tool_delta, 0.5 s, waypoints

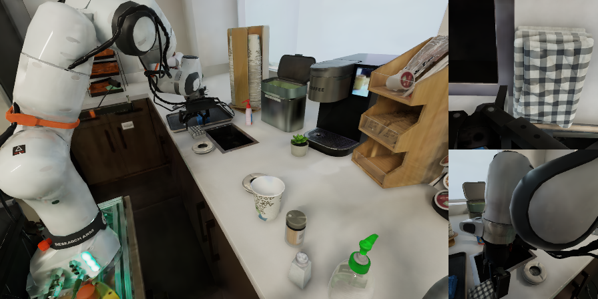R -184 434 1023, -10 97 20, -91 -1 -42, 88. Camera 484, -4 49 87, 100 9 0

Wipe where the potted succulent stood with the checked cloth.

R494496528501498503499
